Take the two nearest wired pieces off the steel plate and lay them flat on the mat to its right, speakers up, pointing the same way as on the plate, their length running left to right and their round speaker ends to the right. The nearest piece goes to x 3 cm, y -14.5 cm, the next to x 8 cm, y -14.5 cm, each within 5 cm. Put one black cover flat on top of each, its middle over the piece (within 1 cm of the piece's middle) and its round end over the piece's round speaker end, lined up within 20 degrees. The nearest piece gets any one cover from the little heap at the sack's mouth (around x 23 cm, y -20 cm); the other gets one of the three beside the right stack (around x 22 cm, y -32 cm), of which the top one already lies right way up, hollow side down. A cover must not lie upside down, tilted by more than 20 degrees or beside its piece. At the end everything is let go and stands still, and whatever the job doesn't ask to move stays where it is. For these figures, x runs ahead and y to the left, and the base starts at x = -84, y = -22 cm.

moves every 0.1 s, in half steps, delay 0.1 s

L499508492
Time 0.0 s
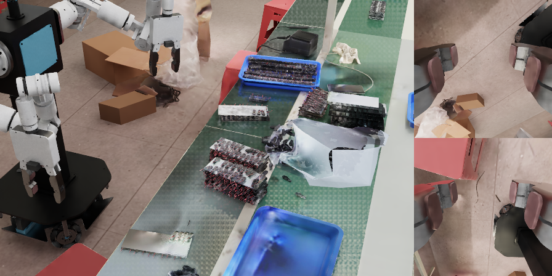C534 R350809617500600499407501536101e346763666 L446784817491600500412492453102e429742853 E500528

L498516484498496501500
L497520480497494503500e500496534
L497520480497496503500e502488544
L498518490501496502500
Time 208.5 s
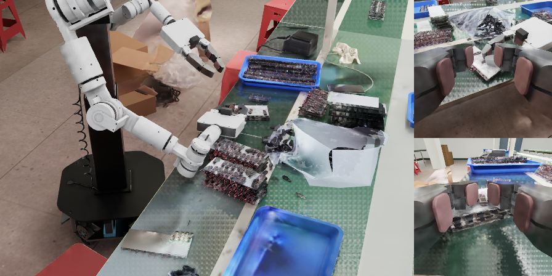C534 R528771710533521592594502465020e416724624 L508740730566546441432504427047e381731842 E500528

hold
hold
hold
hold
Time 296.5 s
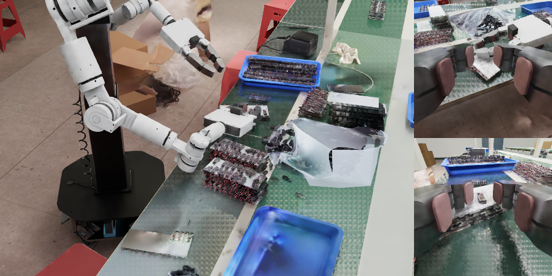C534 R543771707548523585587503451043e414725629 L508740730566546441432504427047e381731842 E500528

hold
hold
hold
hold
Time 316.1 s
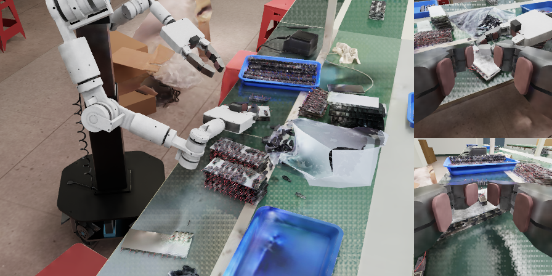C534 R541768705546526585587502452020e412725626 L508740730566546441432504426048e381731842 E500528

R484488480491500505500
R486490484494500503500
R484500484496498503500
R482506482494498503500
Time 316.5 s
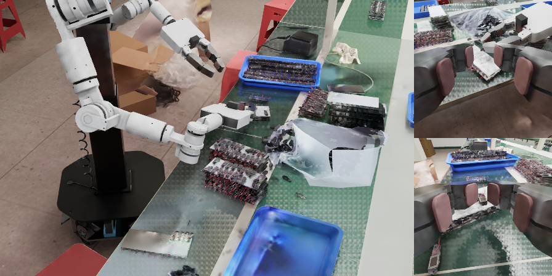C534 R538766702545532583588503452020e409724621 L508740730566546441432504426048e381731842 E500528

R482506480494500503500
R480506479494498503500
R480508479494498503500
R483506478494500501500
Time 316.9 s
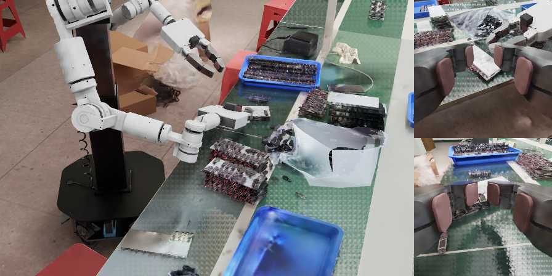C534 R535767697543537582588502453020e407723617 L508740730566546441432504426048e381731842 E500528

R486504484
R489508489496500503500
R489514489496498503500
R491514489496498501500
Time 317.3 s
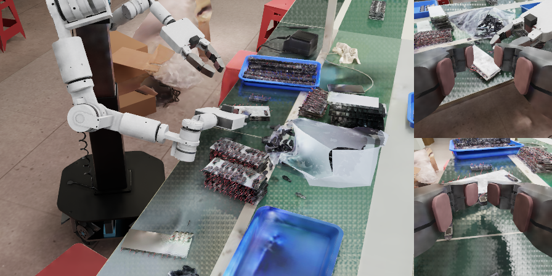C534 R531769694542541581588502453020e404722614 L508740730566546441432504427047e381731842 E500528

R493514489
R493510491498500502500
R493510493496500503500
R493510493
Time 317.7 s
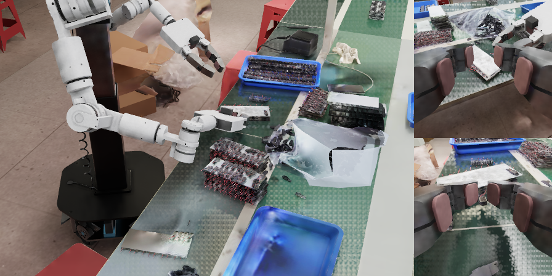C534 R530772692541543580588502453020e404721613 L508740730566546441432504427047e381731842 E500528

R493508493
R495508493498500502500
R497508496
R497506496498500502500
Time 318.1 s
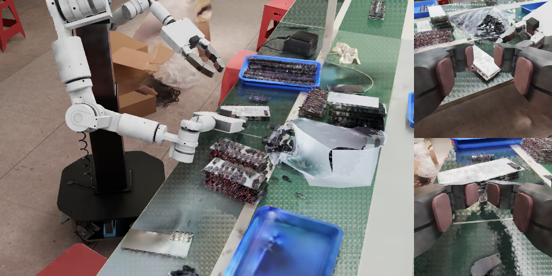C534 R529774691541545579588502453020e403721612 L508740730566546441432504427047e381731842 E500528

R497504496
R497504496
R498504498
R502504502
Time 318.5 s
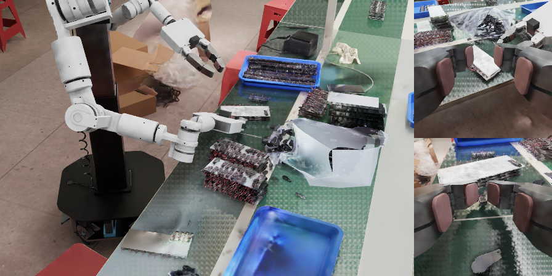C534 R528775690540546579589502454020e403721612 L508740730566546441432504427048e381731842 E500528

R502504502
R502504502
R502502502
R502502502
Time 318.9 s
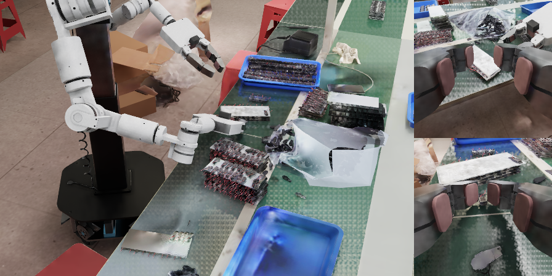C534 R528776690540547579589503454020e403721612 L508740730566546441432504427046e381731842 E500528

R502504502
R502504500
R502502502
R500504502
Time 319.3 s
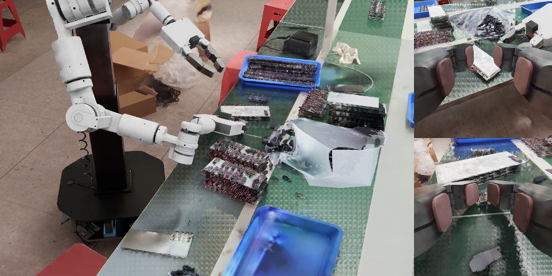C534 R528777690540547579588503454020e404721612 L508740730566546441432504427046e381731842 E500528

R500504500
R500504500
R500504500
hold
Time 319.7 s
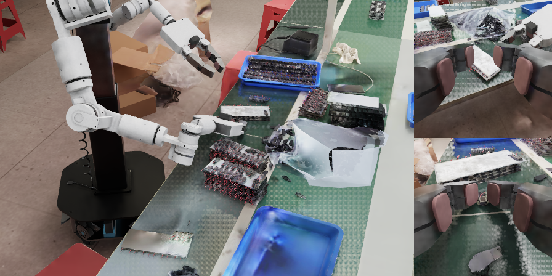C534 R528778690540547579588503454020e404721613 L508740730566546441432504427046e381731842 E500528

hold
hold
hold
hold
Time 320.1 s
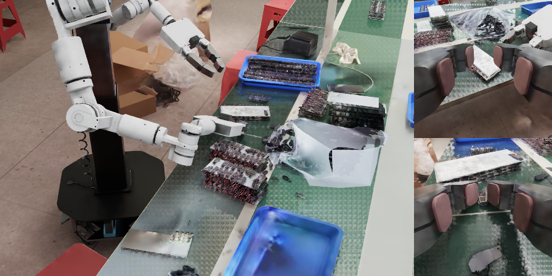C534 R528778690540547579588503454020e404721613 L508740730566546441432504427045e381731842 E500528

hold
hold
hold
hold
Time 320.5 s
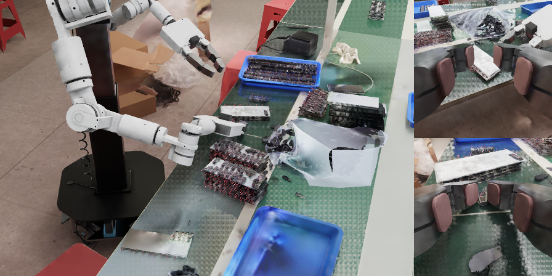C534 R528778690540547579588503454020e404721613 L508740730566546441432504427045e381731842 E500528

hold
hold
hold
hold
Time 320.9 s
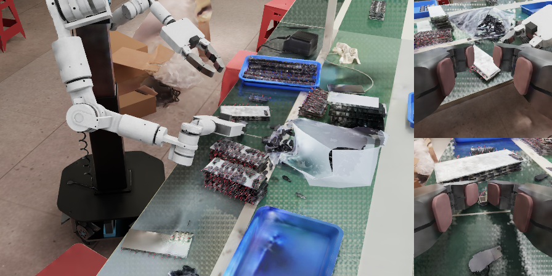C534 R528778690540547579588503454020e404721613 L508740730566546441432504427045e381731842 E500528

hold
hold
hold
hold
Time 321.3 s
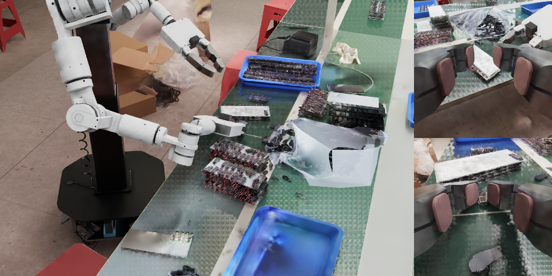C534 R528778690540547579588503454020e404721613 L508740730566546441432504427045e381731842 E500528

hold
hold
hold
hold
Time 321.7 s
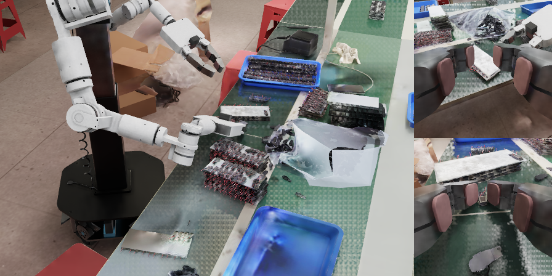C534 R528778690540547579588503454020e404721613 L508740730566546441432504427044e381731842 E500528

hold
hold
hold
hold
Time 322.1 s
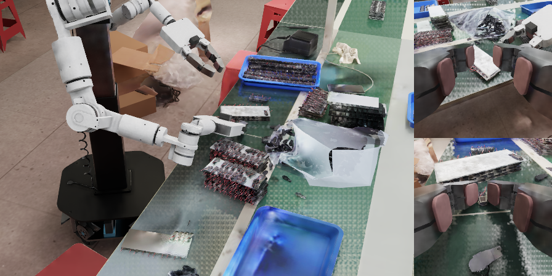C534 R528778690540547579588503454020e404721613 L508740730566546441432504427046e381731842 E500528

hold
hold
hold
hold
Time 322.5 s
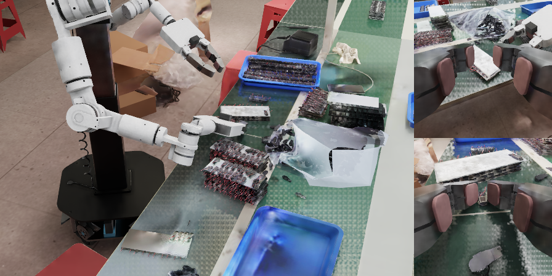C534 R528778690540547579588503454020e404721613 L508740730566546441432504427046e381731842 E500528

hold
hold
hold
hold
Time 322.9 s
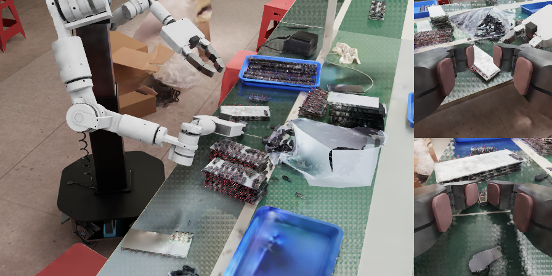C534 R528778690540547579588503454020e404721613 L508740730566546441432504427046e381731842 E500528

hold
hold
hold
hold
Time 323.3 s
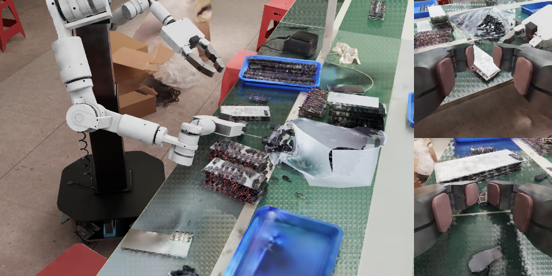C534 R528778690540547579588503454020e404721613 L508740730566546441432504427047e381731842 E500528

hold
hold
hold
hold
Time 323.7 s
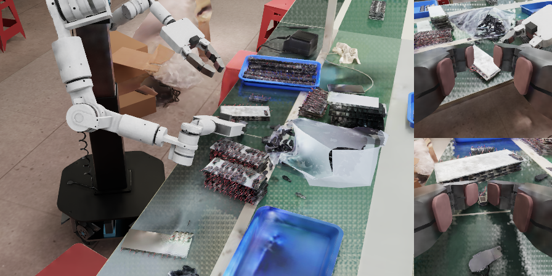C534 R528778690540547579588503454020e404721613 L508740730566546441432504427047e381731842 E500528

hold
hold
hold
hold
